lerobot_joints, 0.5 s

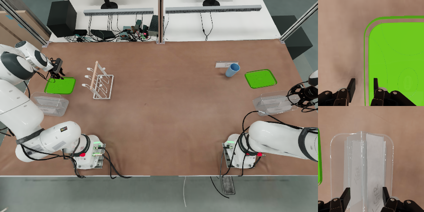R joints -24 -14 -29 -150 -7 139 33, 268 -853 171, 4 0 -100, -98 -19 -4, 60. L joints 27 41 4 -98 -3 140 125, 575 877 20, 0 0 -100, -100 4 0, 36. Camera -53 22 936, 35 1 -94, -1 -100 -1
{"right_j1.pos": -24.0, "right_j2.pos": -14.3, "right_j3.pos": -28.9, "right_j4.pos": -150.4, "right_j5.pos": -6.6, "right_j6.pos": 138.9, "right_j7.pos": 32.6, "right_grip.pos": 68, "left_j1.pos": 27.0, "left_j2.pos": 41.0, "left_j3.pos": 3.7, "left_j4.pos": -97.7, "left_j5.pos": -3.3, "left_j6.pos": 139.6, "left_j7.pos": 125.1, "left_grip.pos": 41}

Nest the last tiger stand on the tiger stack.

{"right_j1.pos": -19.9, "right_j2.pos": -2.2, "right_j3.pos": -26.6, "right_j4.pos": -145.8, "right_j5.pos": -0.7, "right_j6.pos": 143.1, "right_j7.pos": 36.0, "right_grip.pos": 23, "left_j1.pos": 27.0, "left_j2.pos": 41.0, "left_j3.pos": 3.8, "left_j4.pos": -97.7, "left_j5.pos": -3.3, "left_j6.pos": 139.6, "left_j7.pos": 125.1, "left_grip.pos": 40}
